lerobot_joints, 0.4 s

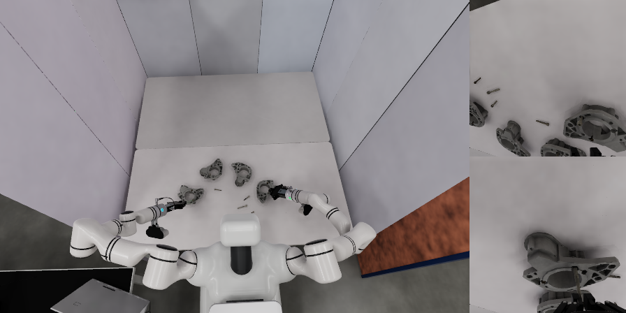R joints 17 85 -122 -79 -94 -34 -48, 396 -177 88, 44 52 -73, -76 65 0, 8. L joints -21 -47 160 96 164 -13 274, 326 270 143, 47 -48 -74, 26 88 -40, 19. Camera -110 17 1386, 48 -1 -88, -3 -100 -1
{"right_j1.pos": 16.9, "right_j2.pos": 84.9, "right_j3.pos": -121.9, "right_j4.pos": -79.0, "right_j5.pos": -94.1, "right_j6.pos": -34.3, "right_j7.pos": -47.9, "right_grip.pos": 13, "left_j1.pos": -20.7, "left_j2.pos": -47.1, "left_j3.pos": 160.0, "left_j4.pos": 96.4, "left_j5.pos": 164.0, "left_j6.pos": -13.3, "left_j7.pos": 273.6, "left_grip.pos": 30}

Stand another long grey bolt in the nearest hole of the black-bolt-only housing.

{"right_j1.pos": 16.8, "right_j2.pos": 85.5, "right_j3.pos": -121.9, "right_j4.pos": -78.3, "right_j5.pos": -93.9, "right_j6.pos": -34.0, "right_j7.pos": -48.6, "right_grip.pos": 0, "left_j1.pos": -20.7, "left_j2.pos": -47.1, "left_j3.pos": 160.0, "left_j4.pos": 96.4, "left_j5.pos": 164.0, "left_j6.pos": -13.3, "left_j7.pos": 273.6, "left_grip.pos": 31}
